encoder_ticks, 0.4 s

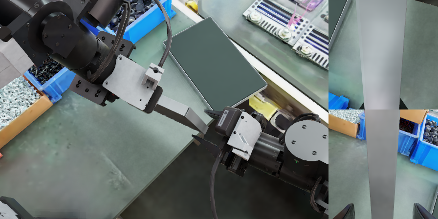R joints 53 56 15 25 -7 -15, 183 -37 164, 49 83 -27, 87 -44 22, 46. L joints -37 88 87 -74 9 81, 240 98 213, 11 -27 -96, -86 45 -23, 16. Camera -4 -1 697, 38 6 -92, 2 -100 -6
2649,2680,2218,2332,1972,1874,46,1631,3053,3040,1203,2149,2967,16

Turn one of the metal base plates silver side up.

2663,2755,2244,2423,1982,1881,45,1631,3053,3040,1203,2149,2967,0
